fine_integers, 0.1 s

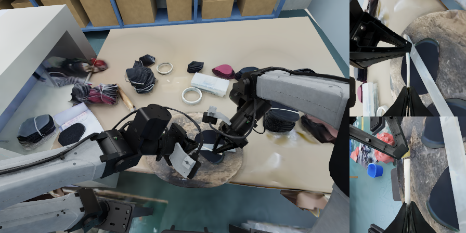R 227 -62 95, -56 52 -64, 75 -1 -66, 5. L 227 6 115, 32 -71 -62, -63 33 -70, 4. Camera 55 -1 556, 51 16 -85, 17 -98 -9
22749,-6175,9531,-17799,-14162,1552,476,22722,604,11464,11911,-25566,13591,423

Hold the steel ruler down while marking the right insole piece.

23062,-4362,10938,-17195,-13709,662,0,21158,-909,11963,10752,-25114,13712,0
